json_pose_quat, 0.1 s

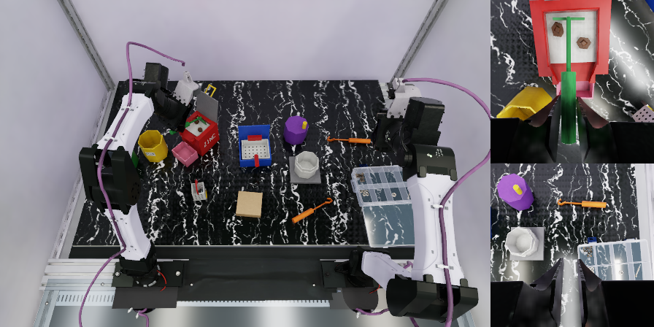R 296 -327 288, 81 0 -58, 1 -100 0, 11. L 433 232 153, 39 -33 -86, -65 -76 -1, 16. Camera -176 11 952, 51 1 -86, 0 -100 -1
{"right": {"position": [0.296, -0.327, 0.288], "rotation": [0.001, -0.889, -0.002, -0.457], "gripper": 0.011}, "left": {"position": [0.433, 0.232, 0.153], "rotation": [0.089, 0.903, -0.338, 0.249], "gripper": 0.016}}

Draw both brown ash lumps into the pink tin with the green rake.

{"right": {"rotation": [0.001, -0.889, -0.002, -0.458], "gripper": 0.010}, "left": {"position": [0.431, 0.239, 0.154], "rotation": [0.086, 0.904, -0.333, 0.254], "gripper": 0.000}}
